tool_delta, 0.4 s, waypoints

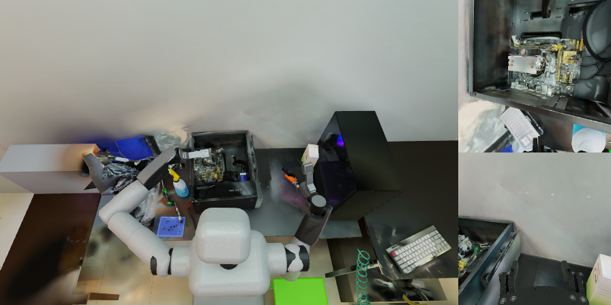R 317 1049 593, -27 23 93, 96 1 28, 70. L -240 1130 652, 0 91 42, 17 41 -89, 0. Camera 1346, 0 85 53, 100 0 0

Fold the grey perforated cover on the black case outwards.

L502501510500498505500
